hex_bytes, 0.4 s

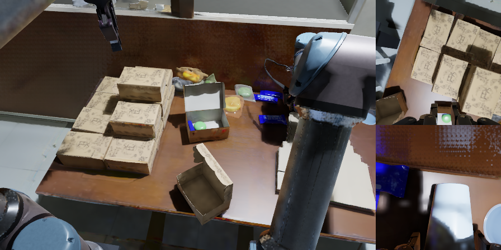R 459 745 767, 23 97 -2, 97 -23 -7, 73. L -184 340 587, 7 100 1, -19 0 98, 20. Camera 764, -1 74 67, 100 1 0

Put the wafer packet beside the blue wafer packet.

7887534788008008002C5800800800800800800C65
